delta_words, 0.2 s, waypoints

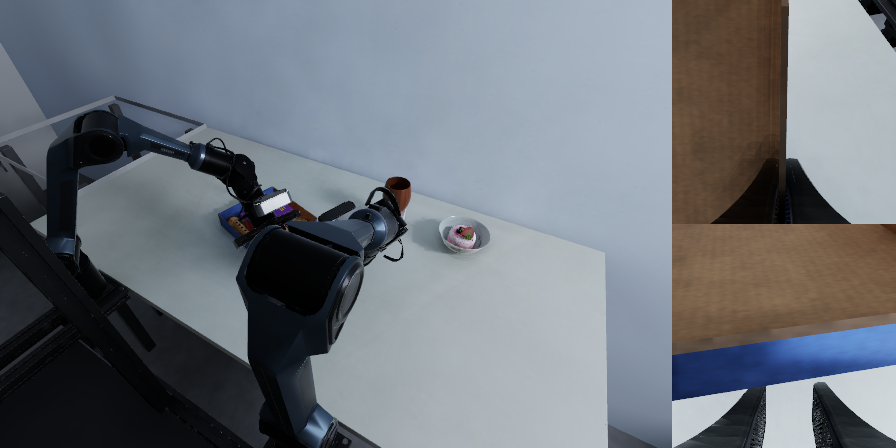R 26 550 489, -21 87 44, 82 -9 57, 23. L -114 553 507, 52 60 -61, -74 -4 -67, 3. Camera 657, 0 67 74, 100 0 0

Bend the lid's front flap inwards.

R right 2 up 2 away 6 tipnear 1 cw 1 tipright 3 open 1 L left 5 up 12 away 13 tipnear 2 ccw 1 tipright 2 close 3
